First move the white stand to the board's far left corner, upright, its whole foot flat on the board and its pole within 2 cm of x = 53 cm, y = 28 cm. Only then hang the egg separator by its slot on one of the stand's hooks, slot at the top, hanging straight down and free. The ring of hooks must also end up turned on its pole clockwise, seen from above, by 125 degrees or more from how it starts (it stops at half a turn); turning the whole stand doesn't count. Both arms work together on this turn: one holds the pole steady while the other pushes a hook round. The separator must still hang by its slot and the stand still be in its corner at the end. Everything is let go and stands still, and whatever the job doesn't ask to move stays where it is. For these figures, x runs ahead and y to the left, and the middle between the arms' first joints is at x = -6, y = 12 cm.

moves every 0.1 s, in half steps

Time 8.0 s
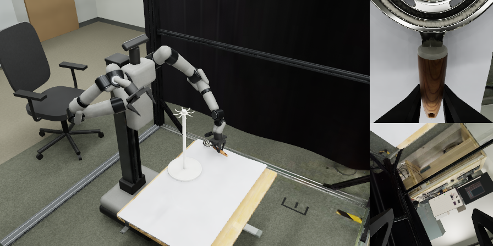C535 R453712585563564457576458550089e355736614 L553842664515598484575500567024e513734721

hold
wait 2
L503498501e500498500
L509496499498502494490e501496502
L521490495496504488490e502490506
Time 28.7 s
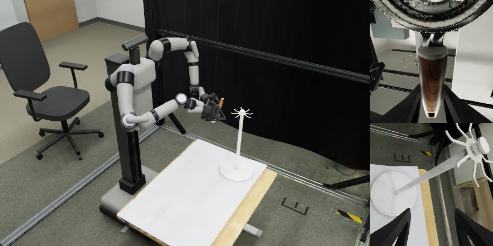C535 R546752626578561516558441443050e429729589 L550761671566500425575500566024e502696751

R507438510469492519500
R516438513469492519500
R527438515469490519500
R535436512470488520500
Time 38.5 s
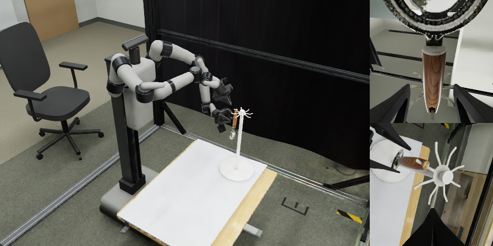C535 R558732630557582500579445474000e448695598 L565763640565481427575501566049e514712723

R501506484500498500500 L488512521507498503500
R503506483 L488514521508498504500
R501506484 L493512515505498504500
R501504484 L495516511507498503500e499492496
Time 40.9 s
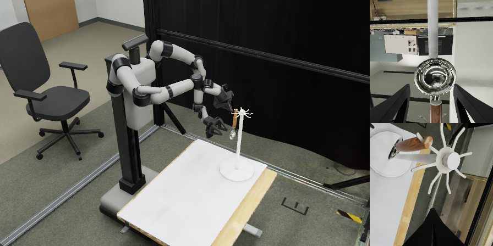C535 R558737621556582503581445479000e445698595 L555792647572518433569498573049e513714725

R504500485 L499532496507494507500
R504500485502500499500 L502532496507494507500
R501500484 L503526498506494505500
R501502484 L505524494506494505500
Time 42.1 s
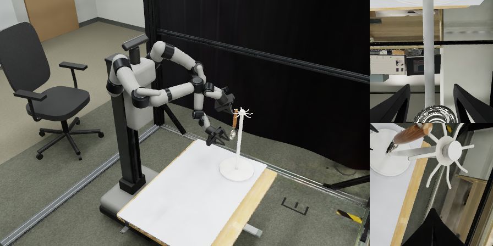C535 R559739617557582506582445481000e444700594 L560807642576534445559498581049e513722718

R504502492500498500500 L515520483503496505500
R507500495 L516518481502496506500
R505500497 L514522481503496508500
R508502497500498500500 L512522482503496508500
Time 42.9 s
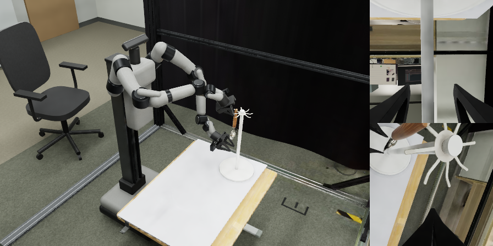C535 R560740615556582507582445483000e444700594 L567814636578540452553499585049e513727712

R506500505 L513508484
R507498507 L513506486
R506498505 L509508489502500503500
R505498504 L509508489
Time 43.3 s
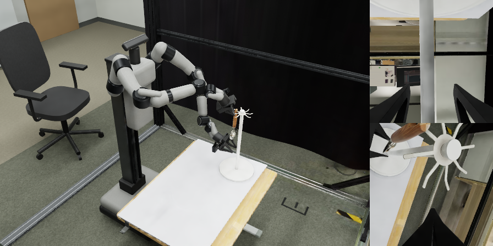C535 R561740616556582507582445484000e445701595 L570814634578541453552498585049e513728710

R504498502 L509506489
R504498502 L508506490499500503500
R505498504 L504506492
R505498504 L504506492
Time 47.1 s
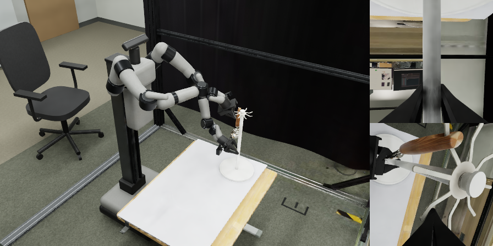C535 R564751625557582502580445476000e452707600 L576816630578543455550500586019e512731705

R486498539500508500500
R492498545500508500500
R499494552501506497500
R504494555501504497500
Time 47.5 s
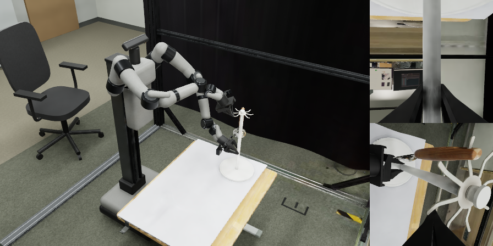C535 R563751631556583497578446470000e455707603 L576816630578543455550500586019e512731705

R509492552501506497500
R514492549500506500500
R521494544500508500500
R524496542499508498500
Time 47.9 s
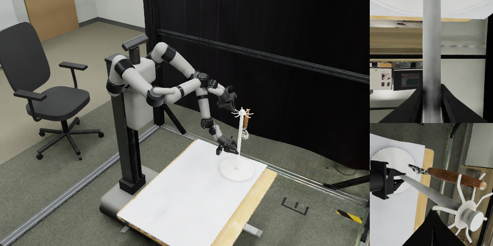C535 R566749640556583494576446464000e461706609 L576816630578543455550500586019e512731705

R530496540499506498500
R537494535499506498500
R539494524499506498500
R540492519
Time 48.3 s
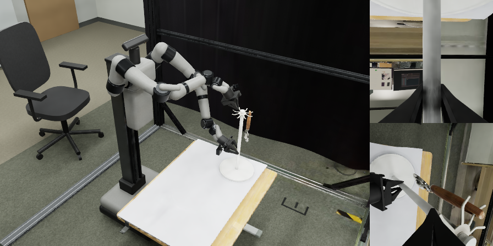C535 R573750645555583491575446461000e467706619 L576816630578543455550500586019e512731705

R536492509
R529492504
R521494502
R516496501
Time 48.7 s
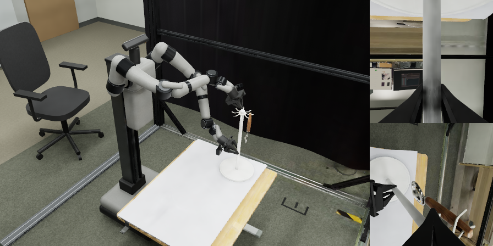C535 R578749645556582490574445461000e469705623 L576816630578543455550500586019e512731705

R509486503
R504476502
R499458503
R495446503
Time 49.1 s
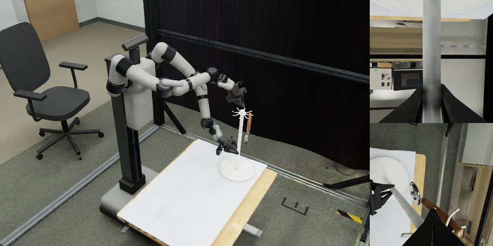C535 R579744645556582490574445462000e469702624 L576816630578543455550500586019e512731705

R475434493
R457430476
R461454461
R473478460
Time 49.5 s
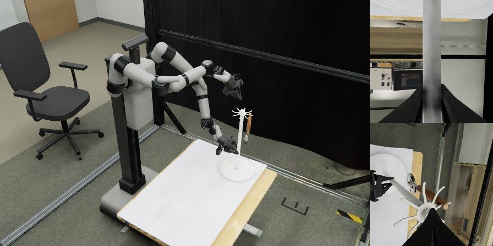C535 R573732642557582490574444462000e465696618 L576816630578543455550500586019e512731705

R481492472
R485494481
R487494485
R486496487
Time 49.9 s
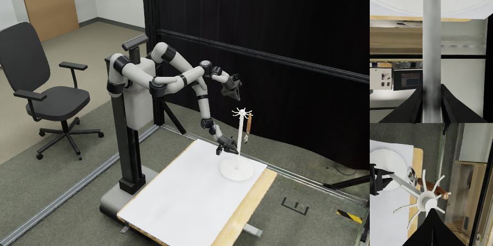C535 R570731639557582490574444462000e463696614 L576816630578543455550500586019e512731705

R486496487
R488496486
R489494488
R492496491
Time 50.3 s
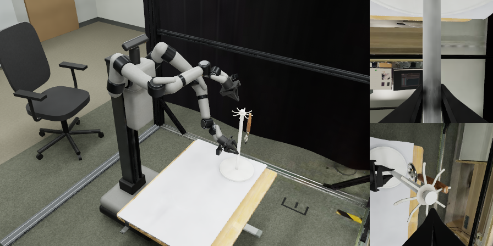C535 R568730636556582490574445462000e461695612 L576816630578543455550500586019e512731705

R495498496
hold
hold
hold
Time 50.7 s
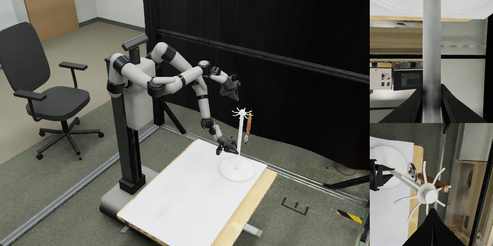C535 R568730636556582490574445462000e461695612 L576816630578543455550500586019e512731705

hold
hold
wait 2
L500500500500500500540
L500500500500500500540
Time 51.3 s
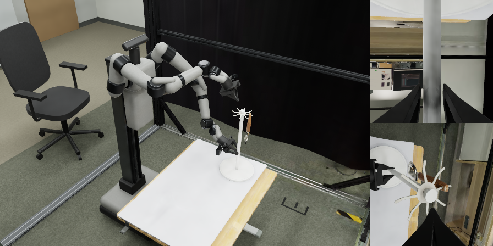C535 R568730636556582490574445462000e461695611 L576817630578544455550500586035e511731705

L500498500500500500535
L508488497499500498515
L509488499
L504492499
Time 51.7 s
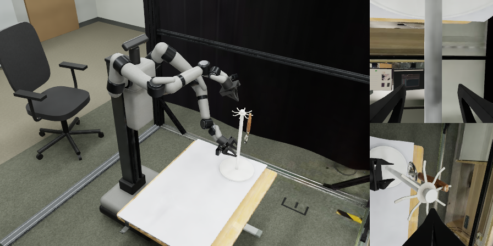C535 R568730636556582490574445462000e461695611 L576817630578544455550500586059e511731705

L502496499
hold
R495498496 L489496505
R490494492 L479494512
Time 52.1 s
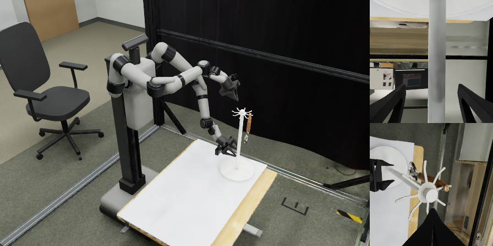C535 R567730636556582491574445462000e460695611 L574816629577544453552501586059e512730706

R488492489 L479496519
R486494487 L484496526
R488494489 L484494523
R488494489 L483494521
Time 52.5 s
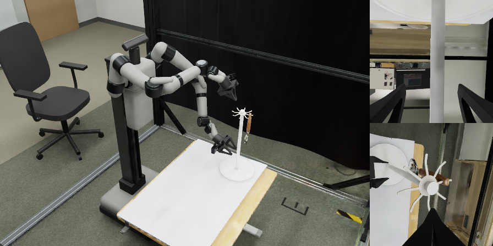C535 R565728634556582491574445462000e458694608 L569815632577544453552501586059e512728709

R489494491 L486494519
R493496493 L494496516
R494496492 L495496513
R493496493 L490494514
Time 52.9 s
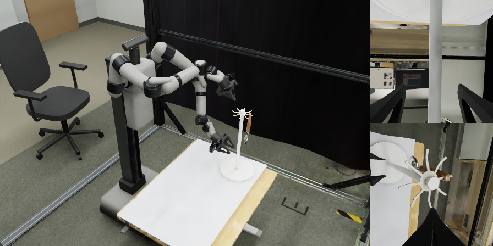C535 R563728633556582490574445462000e457693607 L566815634577544454551501586059e513727711

R493494493 L489496515
R493494493 L493496515
R494494495 L495496513
R494496495 L494496512
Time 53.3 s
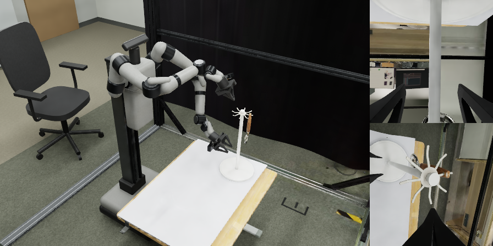C535 R562727632556582490574445462000e456693606 L563814636577544454551501586059e513726713

R494496495 L494498512
R497496495 L496496512
R497496495 L496496512
R495496496 L497496509
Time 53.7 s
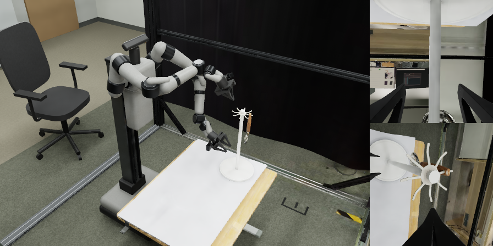C535 R561726631556582490574445462000e455693605 L561814637577544454551501586059e513725714

R495496496 L495498511
R497496495 L495498511
R497496495 L495498511
R497496495 L495496511
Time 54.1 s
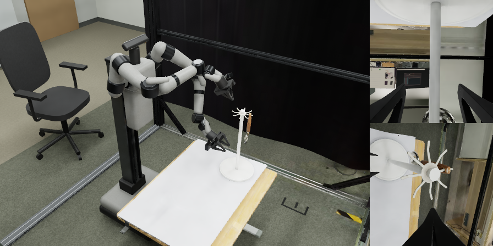C535 R560726631556582490574445462000e454692604 L560814638577544454551501586059e513725714

R495496496 L495496511
R495496496 L497496509
R495496496 L497498509
R498496497 L500498507
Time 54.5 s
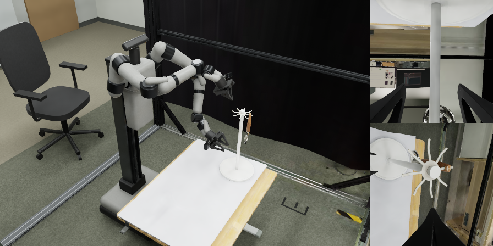C535 R559725630556582490574445462000e453692604 L558813638577544454551501586059e513724715

L503498508
L503498508
L503498508
L503500508
L503500505
hold
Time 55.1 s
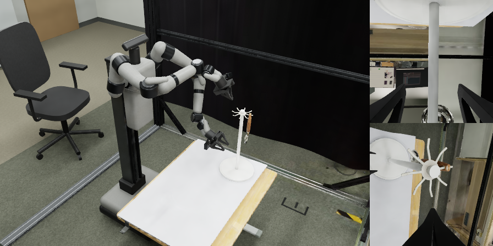C535 R559725630556582490574445462000e453692604 L559813639577544454551501586059e513724715

hold
hold
hold
hold
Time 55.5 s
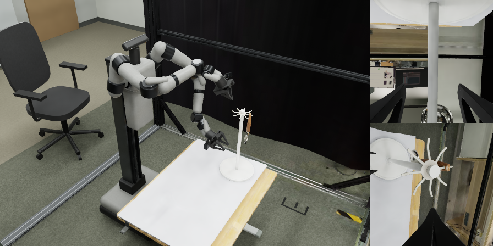C535 R559725630556582490574445462000e453692604 L559813639578544454550501586059e513724715

hold
hold
hold
hold
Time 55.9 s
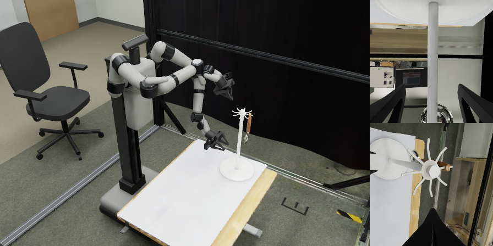C535 R559725630556582490574445462000e453692604 L559813639578544454550501586059e513724715

hold
hold
hold
hold
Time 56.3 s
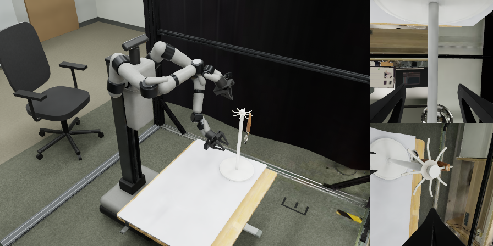C535 R559725630556582490574445462000e453692604 L559813639578544454550501586059e513724715

done
